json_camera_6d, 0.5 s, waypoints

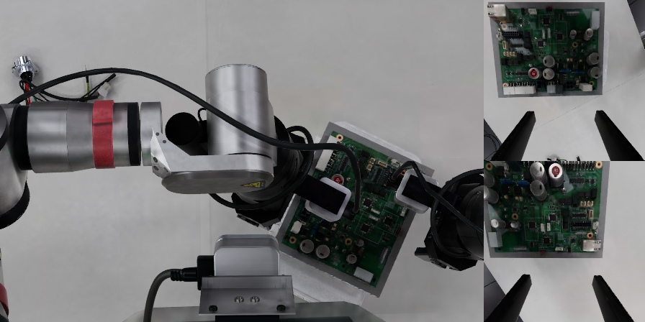R 266 80 993, -22 6 97, 44 -88 16, 87. L 48 36 988, 22 28 93, -44 89 -16, 86. Camera 1175, 0 -15 -99
{"right": {"position": [0.266, 0.080, 0.993], "rotation": [-0.870, -0.464, -0.167, 0.441, -0.884, 0.157], "gripper": 0.087}, "left": {"position": [0.048, 0.036, 0.988], "rotation": [0.873, 0.371, -0.318, -0.435, 0.886, -0.161], "gripper": 0.086}}

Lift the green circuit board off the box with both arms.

{"right": {"position": [0.265, 0.077, 0.990], "rotation": [-0.868, -0.462, -0.184, 0.440, -0.885, 0.151], "gripper": 0.087}, "left": {"position": [0.049, 0.036, 0.987], "rotation": [0.875, 0.373, -0.309, -0.433, 0.889, -0.152], "gripper": 0.087}}
